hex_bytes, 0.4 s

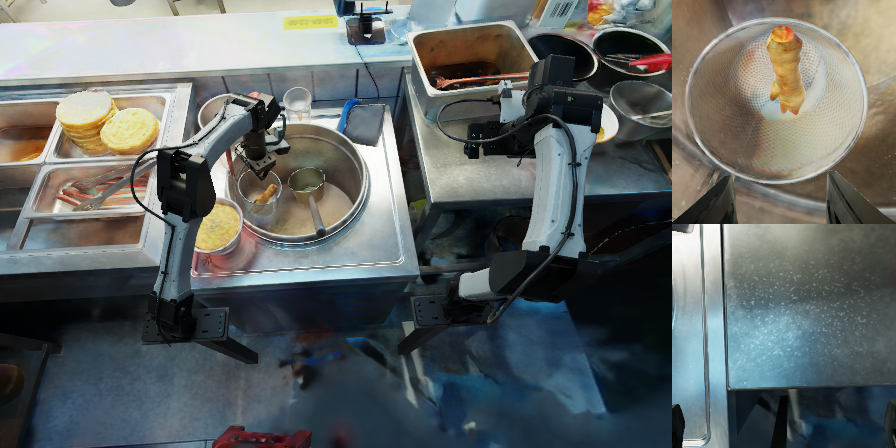R 326 581 480, -4 89 45, 100 4 3, 98. L -236 822 597, -14 99 0, 66 10 -74, 45. Camera 968, -1 89 46, 100 1 0

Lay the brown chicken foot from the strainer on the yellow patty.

8008008008008008000008297DF83B7F780D7E08A1
